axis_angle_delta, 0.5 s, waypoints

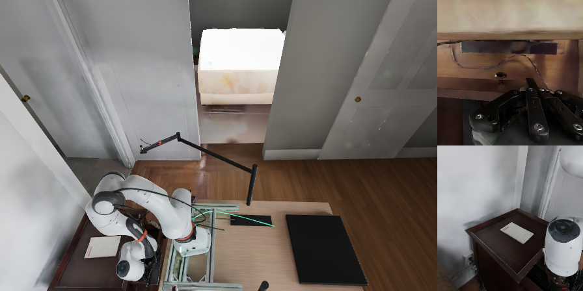R 172 157 209, -20 -19 -96, -3 98 -19, 0. Camera -218 537 1647, 2 -72 -69, -100 -3 0

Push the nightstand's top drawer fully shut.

position: 9.2 -0.7 -1.4; rotation: -0.29 -0.93 0.23 25.5; gripper: 0.0
